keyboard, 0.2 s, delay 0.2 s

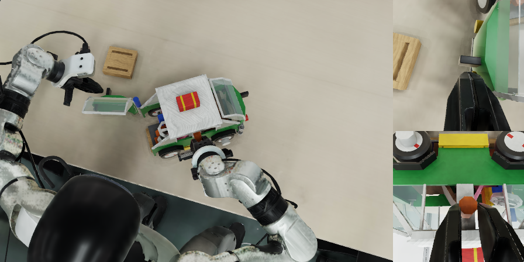R 4 802 234, -19 75 63, -96 1 -29, 16. L -235 846 371, 66 75 -5, 4 -10 -99, 0. Camera 928, 0 95 30, 100 0 0

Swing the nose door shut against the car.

R> x16 L> a2 r2 s12
